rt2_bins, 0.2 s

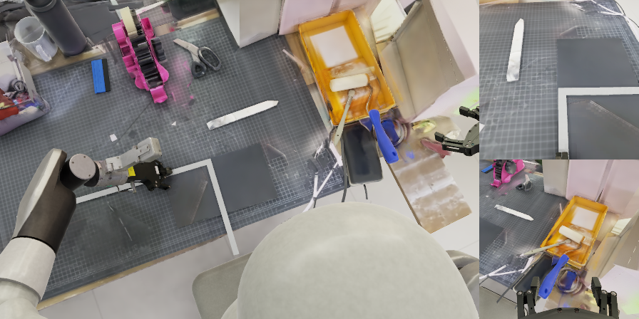R 259 -426 273, 75 33 -57, 41 -91 3, 69. L 431 158 15, -2 -68 -74, -100 3 0, 0. Camera 120 72 1071, 26 -9 -96, -33 -94 0

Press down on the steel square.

0 128 128 128 128 128 128 0 128 128 124 129 129 128 255
